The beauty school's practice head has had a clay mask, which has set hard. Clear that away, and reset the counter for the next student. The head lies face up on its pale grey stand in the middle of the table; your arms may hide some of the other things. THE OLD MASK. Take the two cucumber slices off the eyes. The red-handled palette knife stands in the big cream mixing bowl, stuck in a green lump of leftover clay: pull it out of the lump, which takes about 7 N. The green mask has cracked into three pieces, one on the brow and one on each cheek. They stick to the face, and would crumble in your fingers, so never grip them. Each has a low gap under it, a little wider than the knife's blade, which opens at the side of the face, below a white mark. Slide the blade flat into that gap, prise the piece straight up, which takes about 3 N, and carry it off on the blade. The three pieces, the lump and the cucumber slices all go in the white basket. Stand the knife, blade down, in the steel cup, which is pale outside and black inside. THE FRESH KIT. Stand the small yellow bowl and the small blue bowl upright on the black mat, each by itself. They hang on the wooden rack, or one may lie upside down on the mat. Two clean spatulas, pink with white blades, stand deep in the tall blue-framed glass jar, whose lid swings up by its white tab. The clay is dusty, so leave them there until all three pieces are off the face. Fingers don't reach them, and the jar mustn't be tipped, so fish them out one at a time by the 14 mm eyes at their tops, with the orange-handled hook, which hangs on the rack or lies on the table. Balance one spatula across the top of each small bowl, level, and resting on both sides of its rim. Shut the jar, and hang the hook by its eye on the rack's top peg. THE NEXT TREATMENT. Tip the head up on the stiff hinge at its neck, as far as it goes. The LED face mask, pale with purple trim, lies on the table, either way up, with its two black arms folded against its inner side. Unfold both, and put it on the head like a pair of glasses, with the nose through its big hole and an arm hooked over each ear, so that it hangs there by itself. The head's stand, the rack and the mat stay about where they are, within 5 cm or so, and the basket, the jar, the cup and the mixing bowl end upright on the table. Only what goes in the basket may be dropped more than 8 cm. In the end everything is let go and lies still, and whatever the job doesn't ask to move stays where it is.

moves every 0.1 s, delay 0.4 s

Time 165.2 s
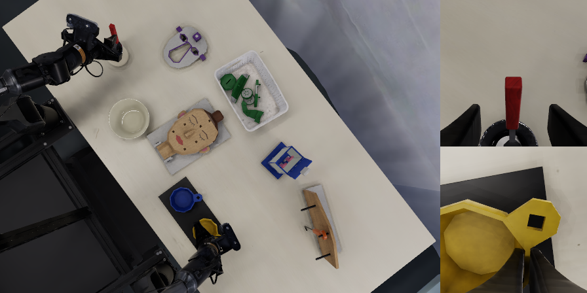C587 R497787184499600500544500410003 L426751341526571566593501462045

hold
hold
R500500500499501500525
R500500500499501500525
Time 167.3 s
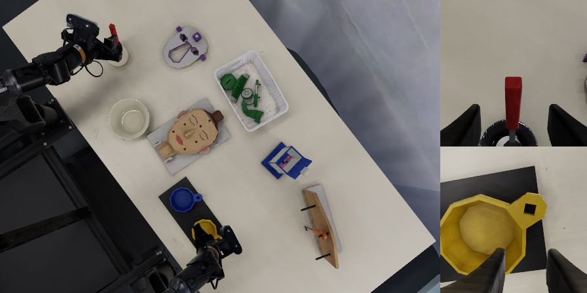C587 R499777184501600501544500410027 L426751341526571566593501462045

R546497516511503481500
R546496515510503480500
R545494512510503480500
R545493510510503480500
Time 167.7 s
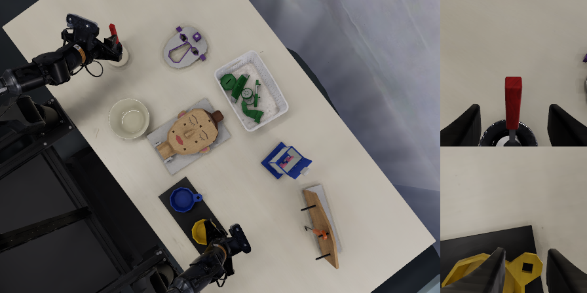C587 R512778190519597511542502409027 L426751341526571566593501462045

R545490507509504479500
R545487506509504478500
R544484504508504477500
R543481502508504477500
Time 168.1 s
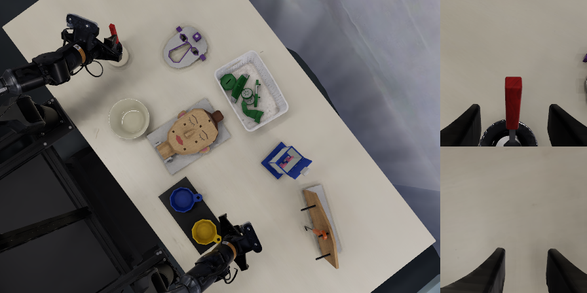C587 R524777194537591520540504408027 L426751341526571566593501462045

R542478499508504476500
R541476497508505476500
R538473495507505475500
R535471493507505475500
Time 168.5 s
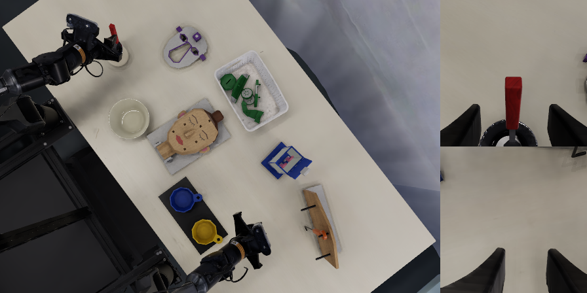C587 R539774196560575527537503407027 L426751341526571566593501462045

R531468489506505475500
R529467487505506475500
R521473489503504480500
R514480491502503485500
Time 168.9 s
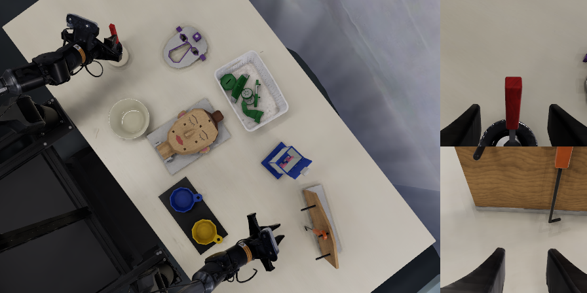C587 R551767196578555529533502406027 L426751341526571566593501462045

R507488493501502492500
R504493496500501495500
R502496497
R501496497
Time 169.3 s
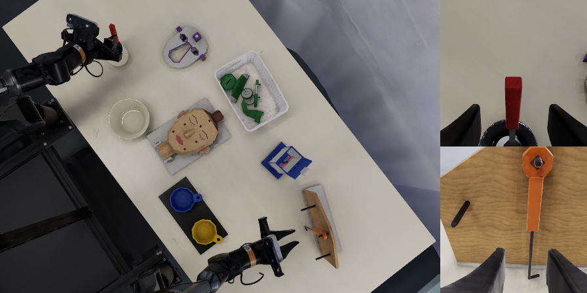C587 R558759193589536527529500404027 L426751341526571566593501462045

R501496497
R501497497
R501497498
R501497499
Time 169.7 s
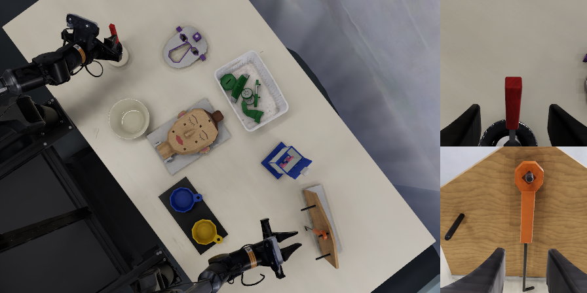C587 R559759192590533527528500404027 L426751341526571566593501462045

hold
hold
hold
R511503503501500498513
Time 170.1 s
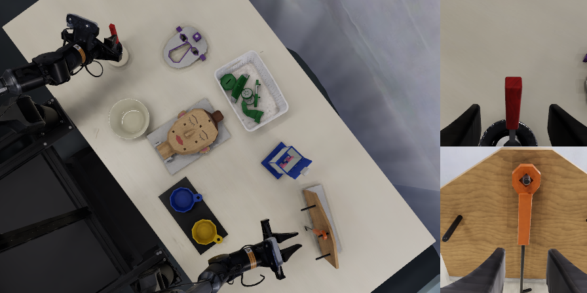C587 R559758192591532526528499404027 L426751341526571566593501462045

R521507506501500496513
R528508508502500494506
R527505509502500493500
R523502508502499494500
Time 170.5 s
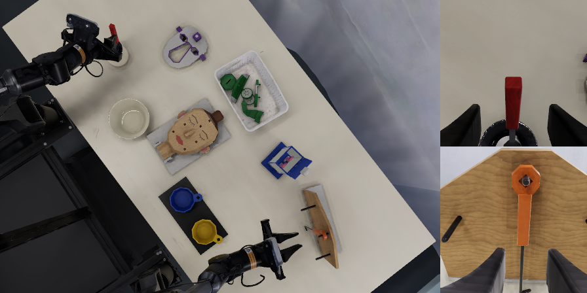C587 R559758192591532526528499404030 L426751341526571566593501462045

R519501508502499496500
R516501507502499497500
R514500507
R511500506
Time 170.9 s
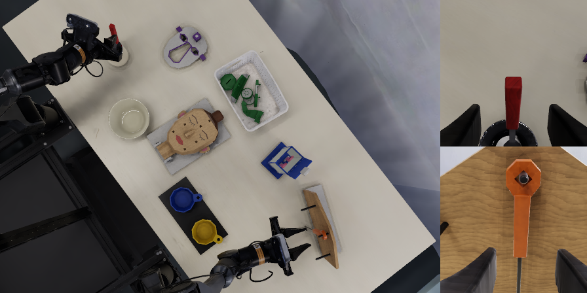C587 R567762193593527526527499404039 L426751341526571566593501462045

R510499506
R510500506
R510501506
R509501505
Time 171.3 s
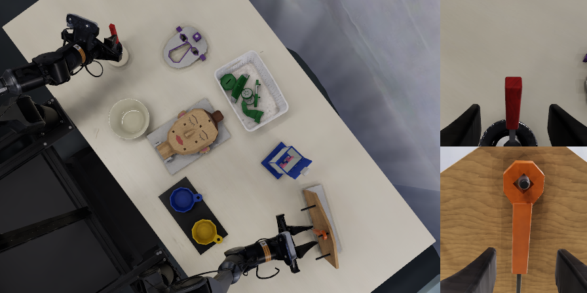C587 R571763194593525526527498404039 L426751341526571566593501462045

R506502504
R504501503
R502502503
R502502503
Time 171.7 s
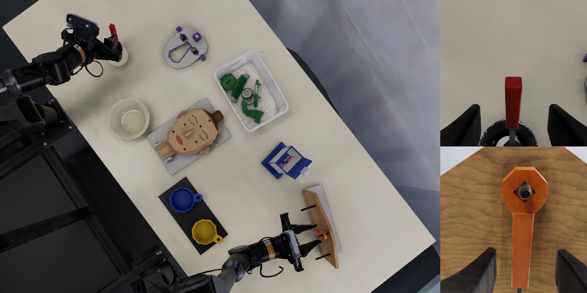C587 R574763195594523526527498404039 L426751341526571566593501462045

R502502504
R502501504
R501501503
R501501502
hold
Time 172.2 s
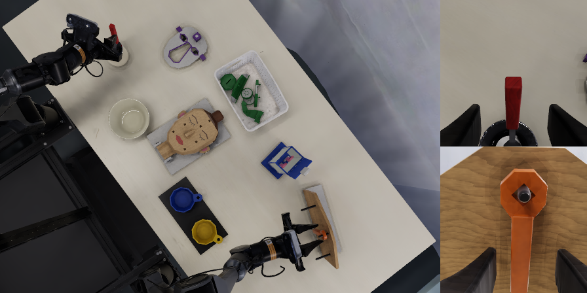C587 R575763195594523526527498404039 L426751341526571566593501462045

hold
hold
hold
R500500500500500500460 L510497492493497498485
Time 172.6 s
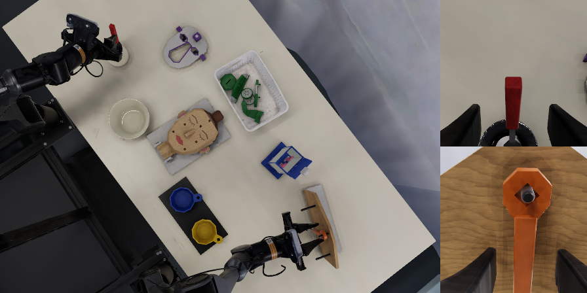C587 R575763196593524527528499404039 L426751341526571566593501462045

R500500500500500500460 L521493484486494495485
R500500500500500500476 L530492478480491494493
R500500500500500500489 L531495474478491495500
R500500500500500500489 L531497473477490495500
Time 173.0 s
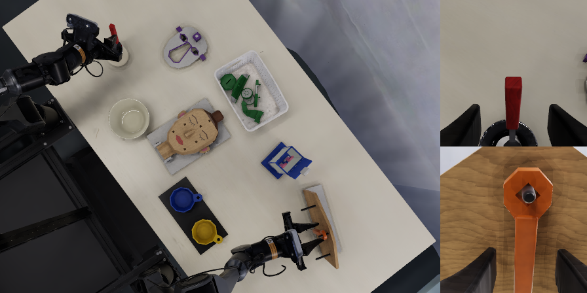C587 R576763196593524527528499404025 L427750341526571566593500463037

R500500500500500500490 L530496473478491495500
R495499498 L531496473478491495500
R490497497 L531495473478491495500
R483496495 L532495473477490495500
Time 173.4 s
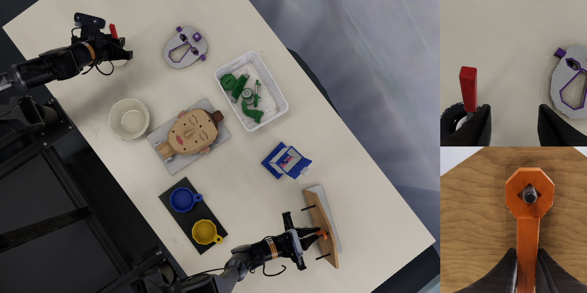C587 R576763196593524527528499404011 L437746334526581552596485475030

R478495493 L532495472477490495500
R472490493 L532495472477490495500
R467485494500499499490 L532495472477490495500
R469474500501497498490 L532495472477489495500
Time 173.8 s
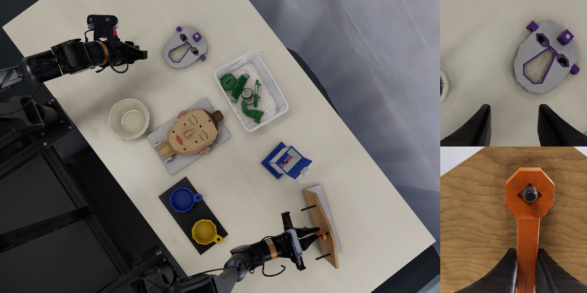C587 R574763196593524527528499404011 L447743327527590535596475490030

R474465506501496497490 L533496472477489494500
R477462510501495498490 L533496472477489494500
R477465511501494499490 L534496472477490494500
R476467512500493500490 L534497472477490494500
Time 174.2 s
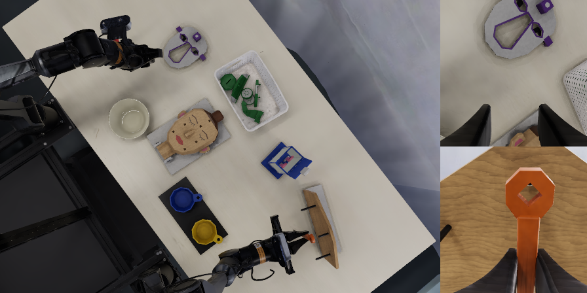C587 R564760194593525528529499404011 L458741319530594516594468508030

R476468512500493500490 L535498472477490494500
R476468511500493500490 L534499472477490494500
R476468511501494501490 L535499472477490494500
R476468511501494501490 L536499472477489494500
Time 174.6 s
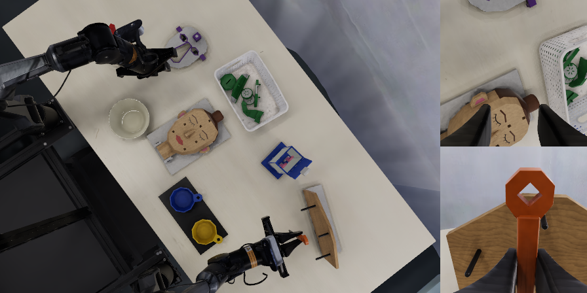C587 R559748197592522533534500406011 L467739311536593501590465525030

R477467512501494500490 L537499473477489493500
R478464514501493499490 L538499474477488492500
R479463515501493498490 L538499475478488492500
R481464518501492498490 L538498475478488492500
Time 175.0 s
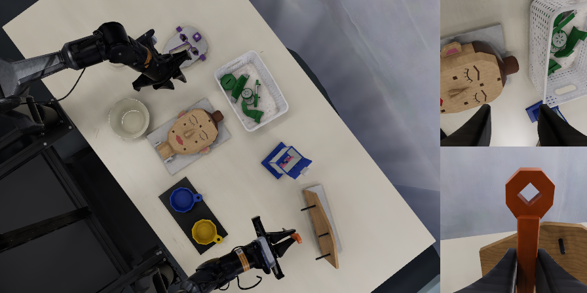C587 R552736200589522540540501409011 L479739301543588481584469545030

R482466522500492498490 L538498476478489493500
R486471528500491499490 L538498476477489493500
R489475533500491498490 L538498477477488492500
R495482536501491498490 L538499477477488492500
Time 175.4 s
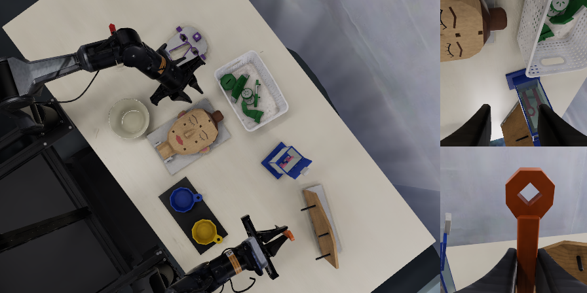C587 R546725205586521546547502412011 L490740292552579467575476562030

R500488539501491498490 L538499477477488493500
R505497540501492499490 L537501477477488493500
R508501540501493498490 L536501478478488493500
R510501540501493497490 L525500487486492495500
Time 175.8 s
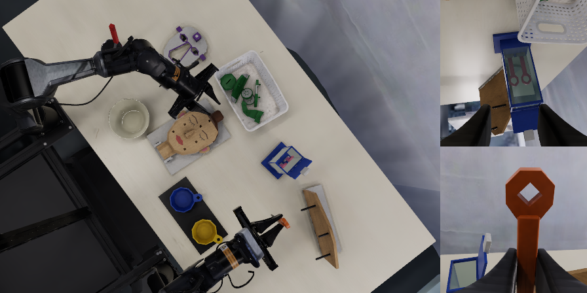C587 R542717216581520555556501417011 L502739283563565457565487575030

R511500540502493497490 L514501495492495498500
R510500537502494497490 L506501500497497499500
R508499533502495497490 L503500503
R506498528501495497490 L502500503
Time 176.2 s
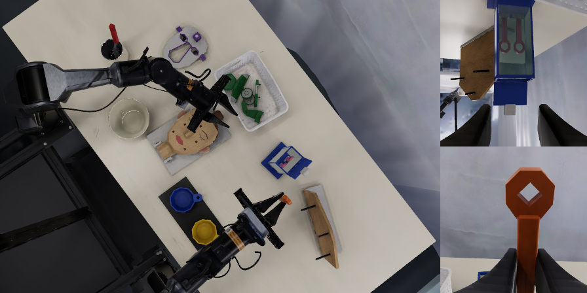C587 R545719229575521562564500423011 L513740275572550452555501583030

R504496518502497497490 L502501503
R503496514502497497490 L501501502
R502496514502497497490 L500502502
R502496514502497498490 L500502501
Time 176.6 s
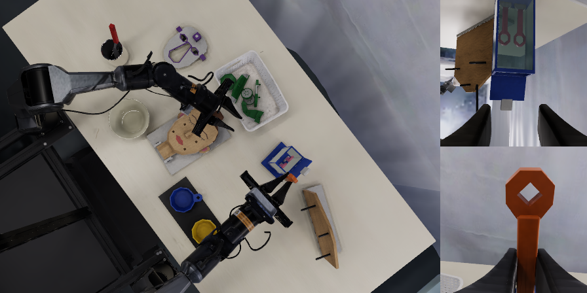C587 R549721240572520567568500427011 L514740274573548452554503584030

R501495513501497498490 L500503500
R501495512501498498490 L500503500
R501496512501498498490 L499502500
R501497511501498498490
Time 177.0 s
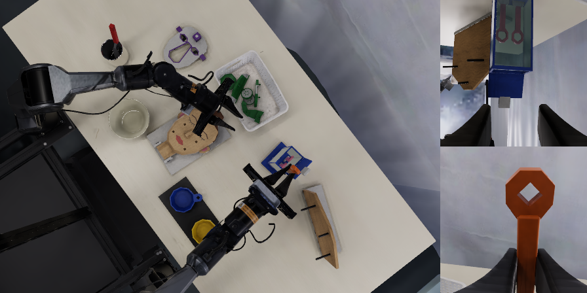C587 R550722244570520568570500428011 L515739274574547452553502584030

R501497510501498498490
R500496507502498498490
R499495505502499498490
R499494503502499498490
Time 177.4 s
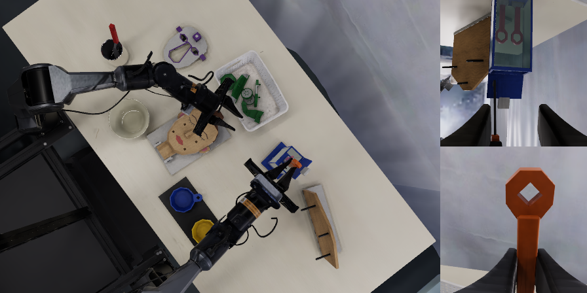C587 R551722247569519569571500429011 L515740274574548452553503585030

R499494502
R499494502
R499494502
R499495502
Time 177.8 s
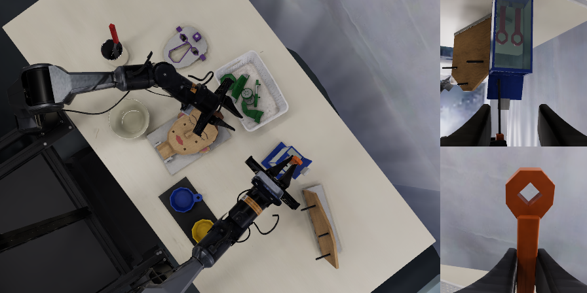C587 R551722248569520570572499430011 L515740274574548452553503585030

R499496502
R500498501
hold
hold
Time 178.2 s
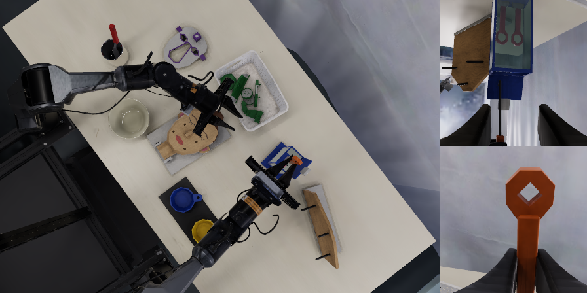C587 R551721249569518570572499430011 L515740274574548452553503585030

hold
hold
R499505500501500499490
R498511501502500498490
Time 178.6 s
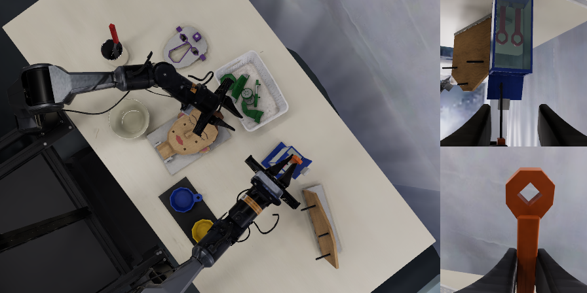C587 R551721249569517571572499430011 L515740274574548452553503585030

R497523501
R497534500
R498539499
R498536499
R498529499
R499523498
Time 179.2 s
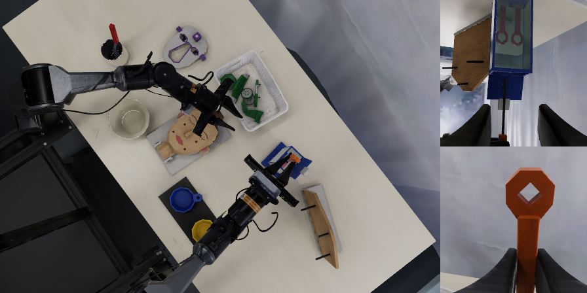C587 R551725250568514572573499431011 L515740274574548452553503585030

R499520498
R499518498
R498515498
R498514498
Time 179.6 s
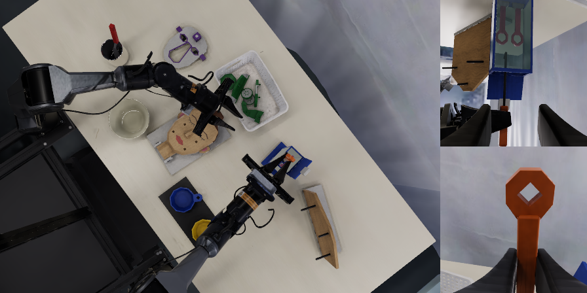C587 R550735251568514572573499431011 L515740274574548452553503585030

R498514497
R499515497
R499515497
R498514498
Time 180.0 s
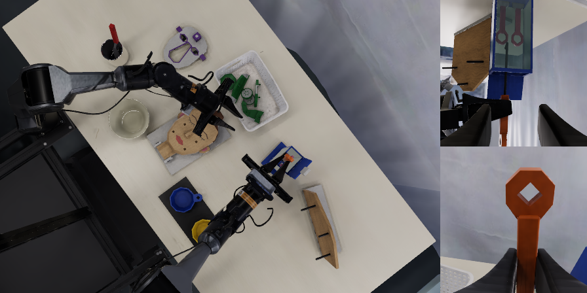C587 R550738251568513572573499431011 L515740274574548452553503585030

R498511498
R498509497
R499507497
R498507497
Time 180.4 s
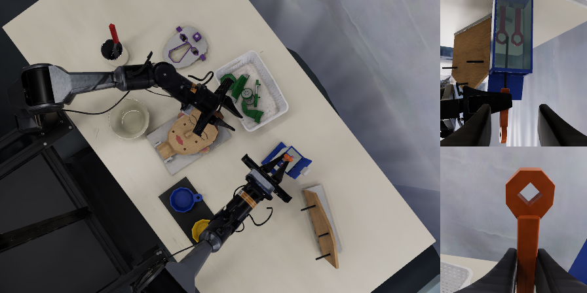C587 R550741251568513572573499431011 L515740274574548452553503585030

R498507497
R498506498
R499505498
R500503499
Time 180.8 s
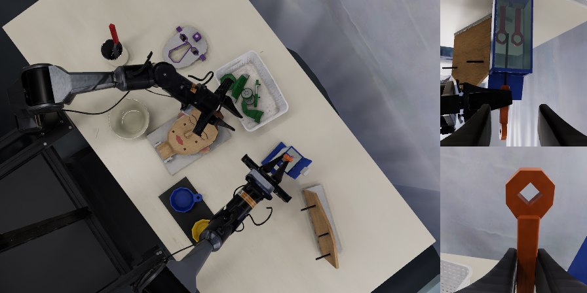C587 R550741251568513572573499431011 L515740274574548452553503585030

R500502499
hold
hold
hold
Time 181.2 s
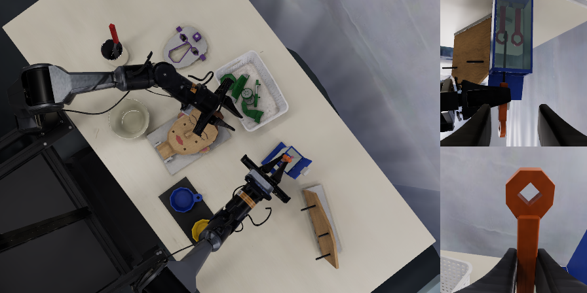C587 R550743250569514571572499431011 L515740274574548452553503585030

hold
R503501497 L503501488501502501500
R506501493 L505503476501503502500
R509500490 L507503467502504502500
R510500489 L509504462502505502500
R509499491 L509505463502505503500
R507498493 L509506464502504503500
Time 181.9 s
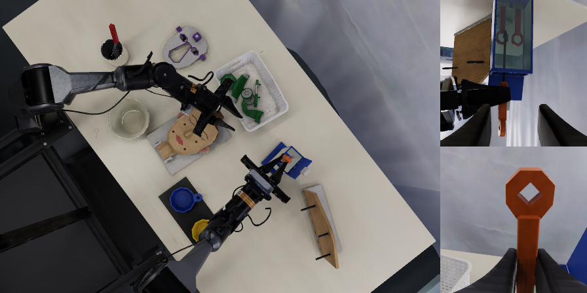C587 R550743249569515571572499431011 L515740273573548452554503584030

R505499496 L507505477502502502500
R503499498 L505504489
R502494499 L503502496
R502489499 L504501501
